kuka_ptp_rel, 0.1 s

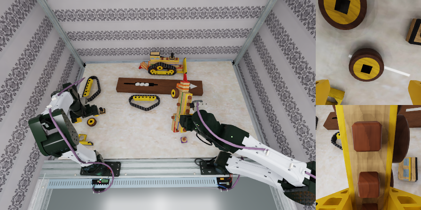R joints 54 47 43 -35 20 41, 200 -122 201, 70 39 -60, 22 -92 -34, 31. L joints 25 94 63 -58 2 1, 265 406 66, 3 -2 -100, 36 -93 2, 84. Camera -102 2 848, 49 1 -87, -1 -100 -1

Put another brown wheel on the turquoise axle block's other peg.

R: GRIP(0.0)
L: PTP_REL {A1 -0.51, A2 0.39, A3 -1.61, A4 1.82, A5 -0.71, A6 -0.50}
L: GRIP(84.8)
